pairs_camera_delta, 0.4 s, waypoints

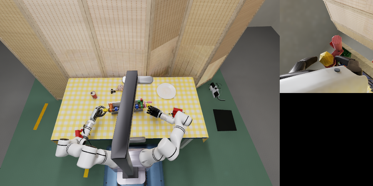R 69 112 1314, -72 -57 -40, -36 -19 91, 39, tips -7 70 134, -6 130 141, -14 89 85, -32 88 81, -51 93 79. L -295 153 1287, 95 -28 -11, -19 -85 49, 25, tips 13 73 133, 16 122 140, 20 86 84, 37 87 77, 56 94 73. Camera 1365, 1 -53 -85

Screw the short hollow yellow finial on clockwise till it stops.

R: position x=+0 y=+2 z=+0 rotation rx=-0.5 ry=+0.2 rz=-0.6 grip=-39 thumb thumb_x=+0 thumb_y=+6 thumb_z=-1 index index_x=+0 index_y=-5 index_z=-2 middle middle_x=+0 middle_y=+0 middle_z=+0 | L: position x=+0 y=+0 z=+0 rotation rx=+0.0 ry=+0.0 rz=+0.0 grip=-25 thumb thumb_x=+0 thumb_y=+0 thumb_z=+0 index index_x=+0 index_y=-1 index_z=+0 middle middle_x=+0 middle_y=+0 middle_z=+0
